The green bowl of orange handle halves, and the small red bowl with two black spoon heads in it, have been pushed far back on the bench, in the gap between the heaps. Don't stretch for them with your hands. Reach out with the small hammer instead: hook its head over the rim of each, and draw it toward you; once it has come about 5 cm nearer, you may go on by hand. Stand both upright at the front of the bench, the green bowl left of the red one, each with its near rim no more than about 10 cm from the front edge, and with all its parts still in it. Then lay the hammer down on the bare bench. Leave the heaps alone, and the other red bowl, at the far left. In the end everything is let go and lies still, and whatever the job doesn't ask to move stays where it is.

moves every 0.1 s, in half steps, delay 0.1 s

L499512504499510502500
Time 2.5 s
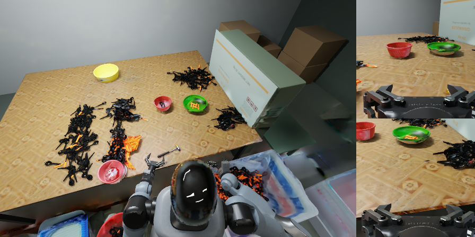C551 R570776379495561579600497509103e637726254 L462773386518529594598501481104e442751223

L500522507495520504500
L490540513492534507500e392494546
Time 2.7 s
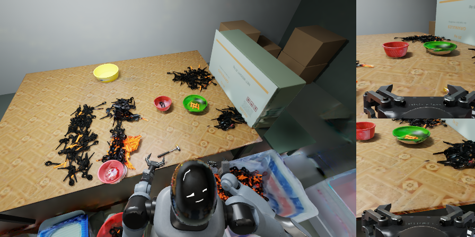C551 R570776379495561579600497509103e637726254 L462775386523530593597501476104e438751224

L492550517491544508500e372490566
L483564522489550512500
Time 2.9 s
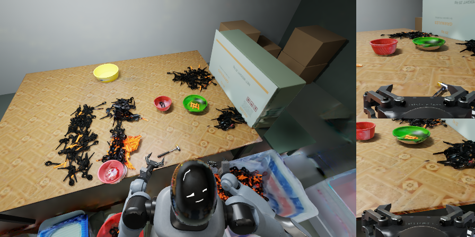C551 R570776379495561579600497509103e637726254 L463777386532532589594501466104e430750227

L486568525487554510500
L478572526487554510500
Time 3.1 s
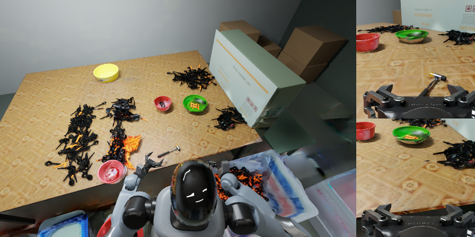C551 R570776379495561579600497509103e637726254 L463785388551538577583503444104e414749239

L482574524487554510500
L482568524487548510500
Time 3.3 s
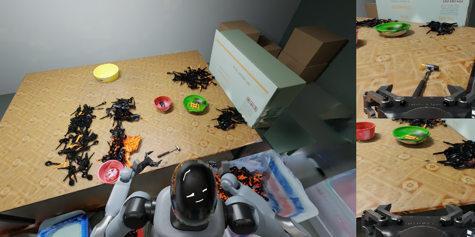C551 R570776379495561579600497509103e637726254 L463791390565543563569503428104e404747252

L482560524488544509500
L484546518492532507500
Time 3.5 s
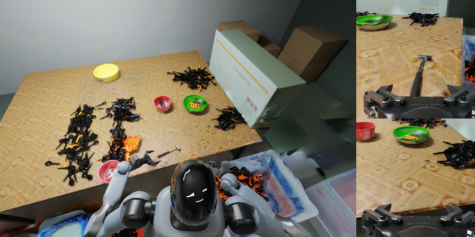C551 R570776379495561579600497509103e637726254 L462797392573547549555502416104e399746264

L483534515494520505500
L494520505496510502500
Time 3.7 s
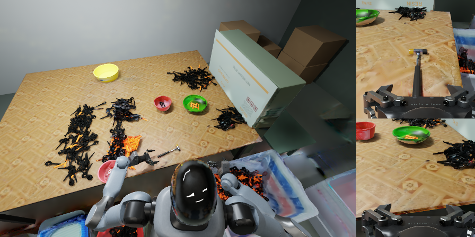C551 R570776379495561579600497509103e637726254 L461801393577550540546501411104e397746273

L495506506
hold
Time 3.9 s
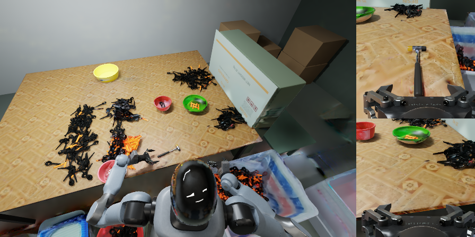C551 R570776379495561579600497509103e637726254 L460803394578550538543500410104e397746276

hold
hold
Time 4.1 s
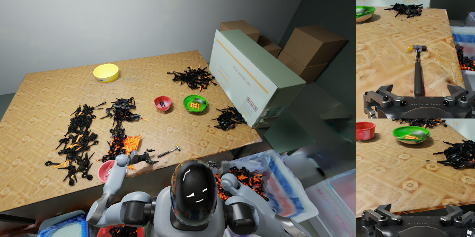C551 R570776379495561579600497509103e637726254 L460803394578551537543500410104e397746276

hold
L509518504500500500460
L517536511500500500460
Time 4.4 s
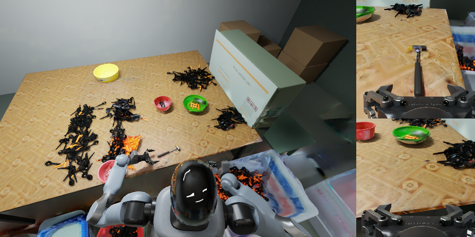C551 R570776379495561579600497509103e637726254 L460803394578551537543500410099e397746277

L518538509500498500460
L508528509500498500460
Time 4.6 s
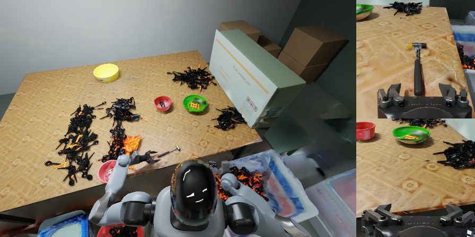C551 R570776379495561579600497509103e637726254 L462807395578551537543500410069e399748278

L504514505500500500460
L500504503500500500460
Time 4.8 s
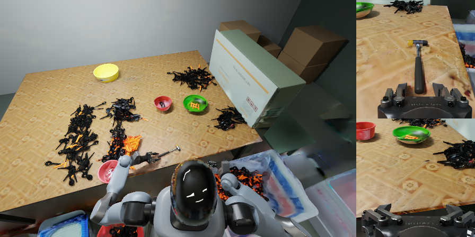C551 R570776379495561579600497509103e637726254 L463810395577551538544500410043e400749279

L500500500500500500465
L500500500500500500478
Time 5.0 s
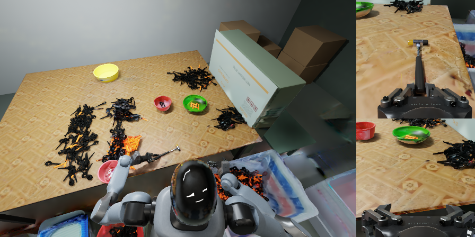C551 R570776379495561579600497509103e637726254 L463810396577551538544500410020e400749279

L500500500500500500483
L500500500500500500483
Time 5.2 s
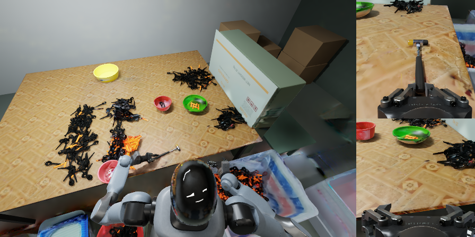C551 R570776379495561579600497509103e637726254 L463810396577551538544500410018e400749279

L501500498500500500483
hold
L503482500496496495490
L507464500494492491490
L514438508489482482490
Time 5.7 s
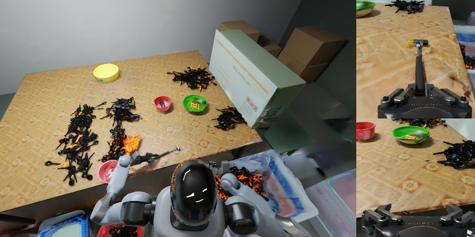C551 R570776379495561579600497509103e637726254 L463808395578550538545497411018e400749278

L520424513485472473490
L532436524480464464490
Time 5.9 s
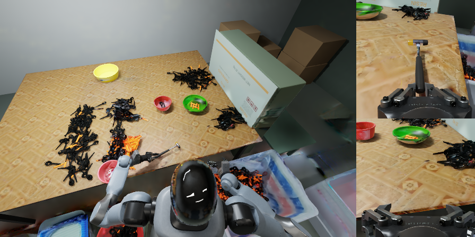C551 R570776379495561579600497509103e637726254 L464802397578546542552489415018e401749275

L540454533474460458490
L542466544474458455490
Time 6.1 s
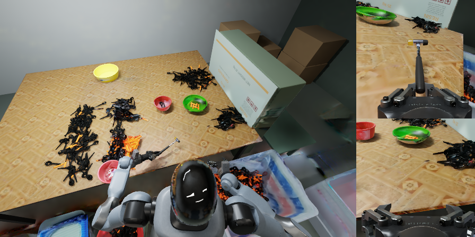C551 R570776379495561579600497509103e637726254 L467797400577540549561474425018e405753272

L541470552474456455490
L545466560474456455490
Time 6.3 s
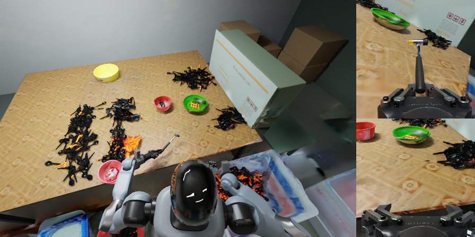C551 R570776379495561579600497509103e637726254 L470795403576535556566461435018e411757270

L546458565474456455490e598544500
L545442577474456455490e605538515
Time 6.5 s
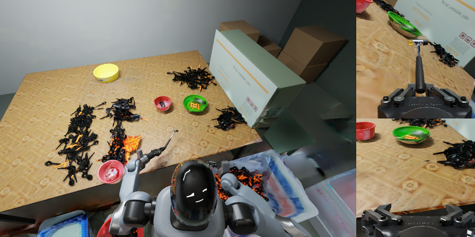C551 R570776379495561579600497509103e637726254 L475792411569528567567440456018e425764269

L547438581474458458490
L546428591476456456490
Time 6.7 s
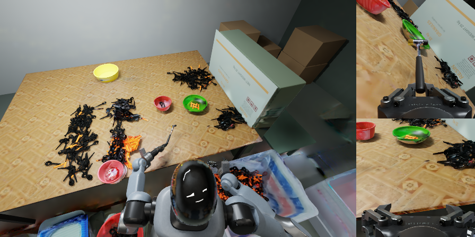C551 R570776379495561579600497509103e637726254 L479788419561526575563426475018e437768271

L539422598475454453490e631516560
L531418607476456456490e605502577
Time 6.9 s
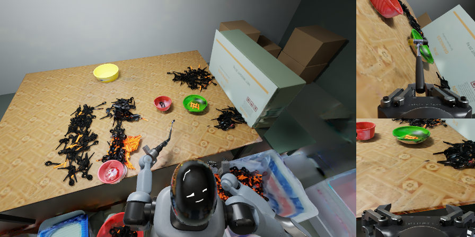C551 R570776379495561579600497509103e637726254 L483782428552525582552415493018e451771275

L528418612477458457490
L520422619479462461490
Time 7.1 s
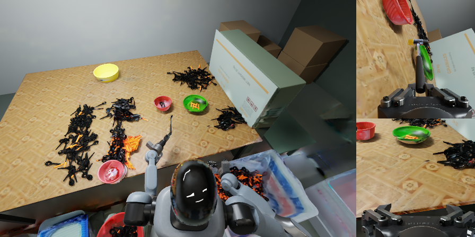C551 R570776379495561579600497509103e637726254 L486775439542526587538408509018e461771283

L515438619480468464490e497476619
L503452625482472471490e493466625
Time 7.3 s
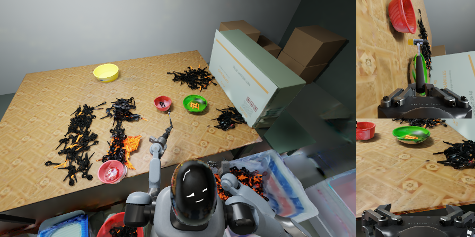C551 R570776379495561579600497509103e637726254 L487770448535527590526405519018e464770291

L494464624484478478490
L487482623489484484490
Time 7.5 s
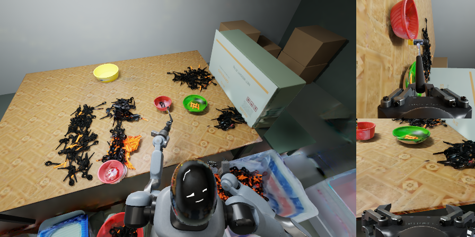C551 R570776379495561579600497509103e637726254 L486764464527531591511405529018e463765307

L481496621493488487490e479442610
L475512609495494494490e459442597
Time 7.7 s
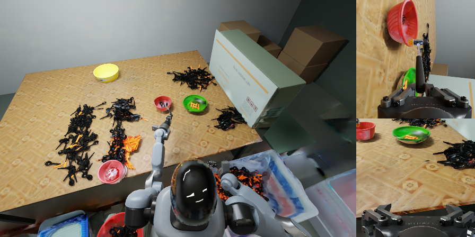C551 R570776379495561579600497509103e637726254 L485762476524532592503405532018e463760318

L470520598
L481520571
